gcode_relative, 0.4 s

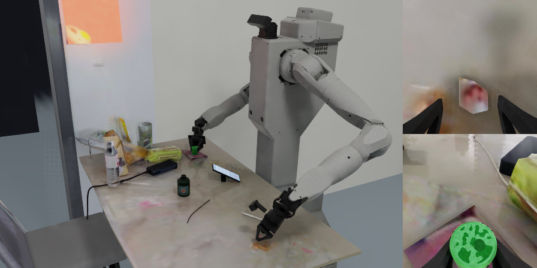R 350 -336 41, 45 79 -42, 87 -49 0, 37. L 383 540 24, 31 -38 -87, -77 -64 0, 55. Camera 1059 1694 926, -33 -88 -34, -94 35 0

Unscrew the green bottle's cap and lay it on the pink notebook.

T1 G91 G1 X0.1 Y0.1 Z-2.4 A0.0 B0.0 C0.0 S0.0
T2 G91 G1 X0.4 Y-1.9 Z-8.3 A0.0 B0.0 C0.0 S54.4
